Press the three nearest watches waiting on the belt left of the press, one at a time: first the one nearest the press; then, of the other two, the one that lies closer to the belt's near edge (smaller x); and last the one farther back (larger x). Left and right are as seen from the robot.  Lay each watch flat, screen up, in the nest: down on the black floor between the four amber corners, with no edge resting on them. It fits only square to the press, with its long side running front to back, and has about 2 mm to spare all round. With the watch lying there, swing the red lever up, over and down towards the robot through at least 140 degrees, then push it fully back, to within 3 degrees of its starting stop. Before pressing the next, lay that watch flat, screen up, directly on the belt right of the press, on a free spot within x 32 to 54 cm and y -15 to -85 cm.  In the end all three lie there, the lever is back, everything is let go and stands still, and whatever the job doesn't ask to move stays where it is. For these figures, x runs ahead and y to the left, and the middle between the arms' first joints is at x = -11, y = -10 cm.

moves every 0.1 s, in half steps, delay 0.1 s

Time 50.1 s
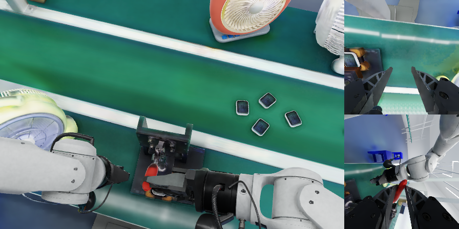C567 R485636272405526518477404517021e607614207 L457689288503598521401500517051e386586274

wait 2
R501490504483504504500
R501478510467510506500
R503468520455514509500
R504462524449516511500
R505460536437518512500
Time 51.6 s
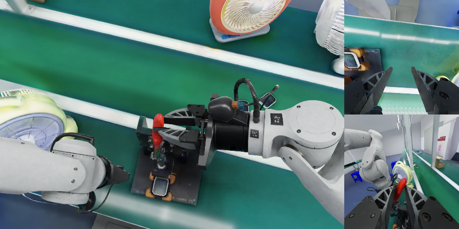C567 R491627302405526518529546584021e598625225 L457689288503598521401500517051e386586274

R508544548418524517500e465542515
R506542532429518514500
R506540523439516513500
R504534516451514510500
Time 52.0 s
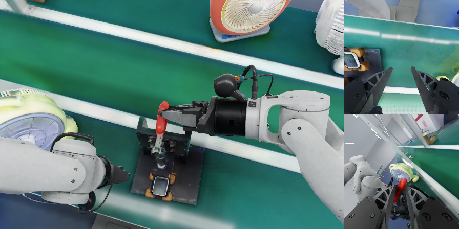C567 R492635308405526518532582547021e594629228 L457689288503598521401500517051e386586274

R501532510457512509500e510486506
R499516502476506504515e514480507
R502512500495502497515
R500500498500500500509
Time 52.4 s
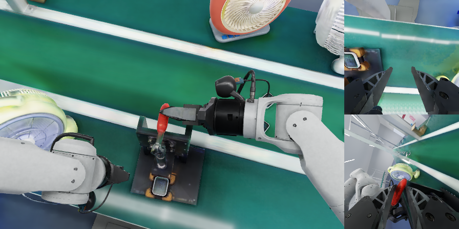C567 R492639309405526519531589534035e595629228 L457689288503598521401500517051e386586274

hold
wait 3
R521494495
R545486491502498500500
R578482482508498498500
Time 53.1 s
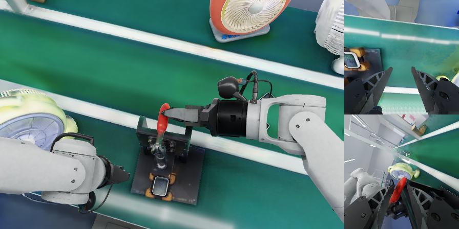C567 R496637308405526518531589534035e597626225 L457689288503598521401500517051e386586274

R596482474514498497500e553436447
R598510446547488490506e555426424
R588538424580478484506
R563570399591470477510e526452409
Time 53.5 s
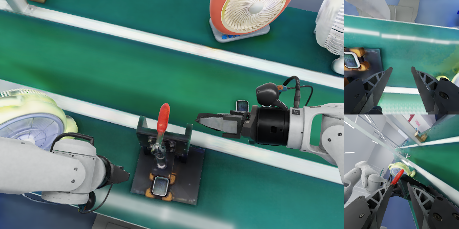C567 R514637300405525520532572561040e605616213 L457689288503598521401500517051e386586274

R549594393590468471507e518456417
R506608410564470467510
R476618430545476464507
R454614441539478467509
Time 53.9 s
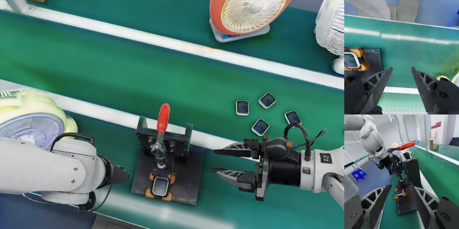C567 R518659283410539517527522594053e607611202 L457689288503598521401500517051e386586274

R450612449537480468506
R440592466523486478505
R435574479509492487500
R431566497502496491500e464572520
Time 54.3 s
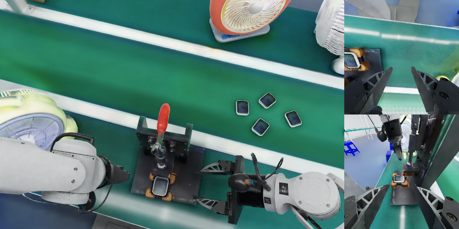C567 R508679277416552517519499598060e604619203 L457689288503598521401500517051e386586274

R429564506498498490500e454578524
R438548509497500495500
R451538510499502496500
R476524504
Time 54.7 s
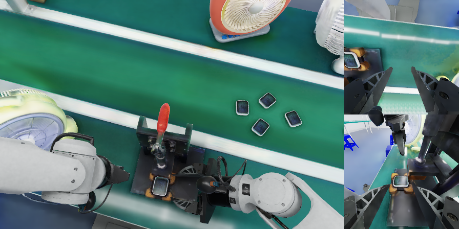C567 R496690278419557516519499598060e598629207 L457689288503598521401500517051e386586274

R489508499
hold
hold
R488512501
R476520504
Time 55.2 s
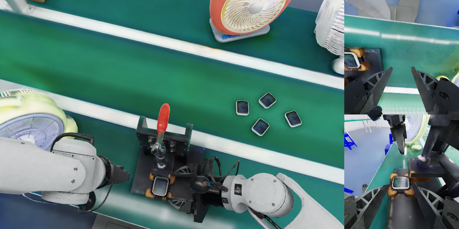C567 R495691278420557517520499598060e596632208 L457689288503598521401500517051e386586274

R474520503
R478520503
R486520501
R492518500
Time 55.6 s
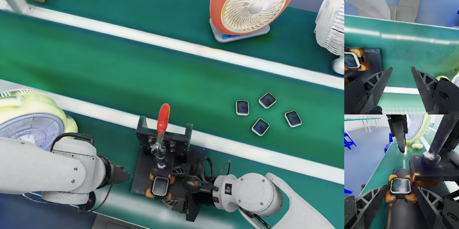C567 R490695279420557516519499598060e593635210 L457689288503598521401500517051e386586274

R496510501498498500475
R496502501498498500475
R500500502500500498485
R500500500500500500491
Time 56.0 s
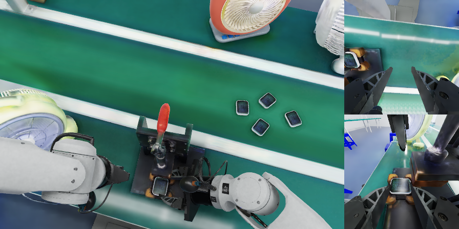C567 R490696279420557515519500598046e592636210 L457689288503598521401500517051e386586274

R500500500500500500491
R500500500500500500491
hold
hold
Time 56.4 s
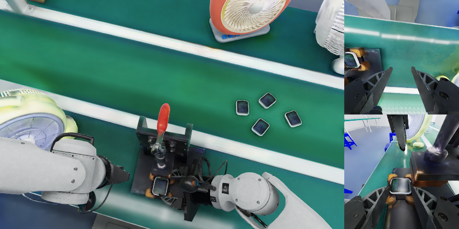C567 R490696279420557515519500598046e592636210 L457689288503598521401500517051e386586274

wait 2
R500494500
R500488500
R500482502
R503480503
R527480499
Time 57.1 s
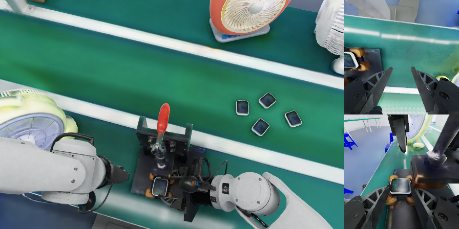C567 R490694278420557515519501598046e594634209 L457689288503598521401500517051e386586274

R550482494
R581482494502506500490
R595482492502508500490
R622490500501516498490
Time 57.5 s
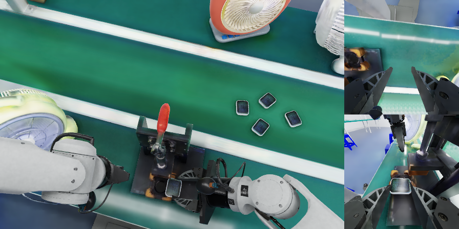C567 R507690277420557519523500597046e601624203 L457689288503598521401500517051e386586274

R634494507500522500490
R640502524500526498490e524442455
R640508541500528498490e513460468
R635508552500530500490
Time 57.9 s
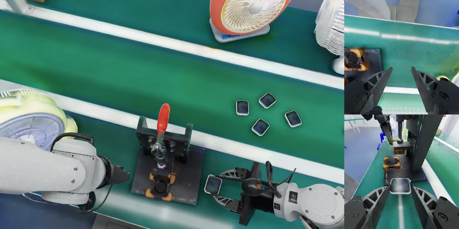C567 R530689281424557531538500593046e606615197 L457689288503598521401500517051e386586274

R636512558500530498490
R633512561500528498490
R634510563501528498490
R635508567501528498490
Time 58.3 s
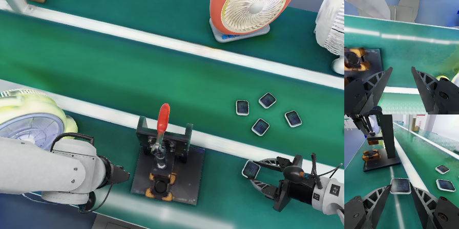C567 R560692294433558546557501582046e606613197 L457689288503598521401500517051e386586274

R632508566502528500490
R633506567502528500490
R633506567502528500490e484542527
R621506564502526500490e481544532
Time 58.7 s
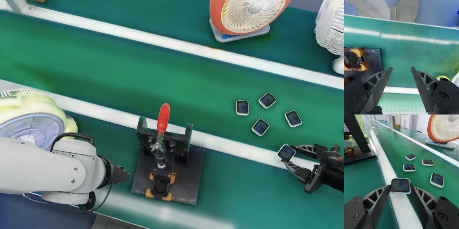C567 R583694305441558557570501572046e605617200 L457689288503598521401500517051e386586274

R611508556502526500490
R580522540502516500490
R552536526502506500490
R522536513
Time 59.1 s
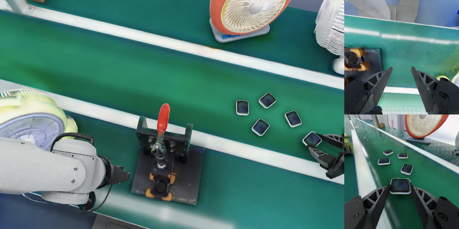C567 R599699313448558563577500564046e602624207 L457689288503598521401500517051e386586274

R510526508
R505512503500502500520
R500504502500500500520
R500500502500500500514
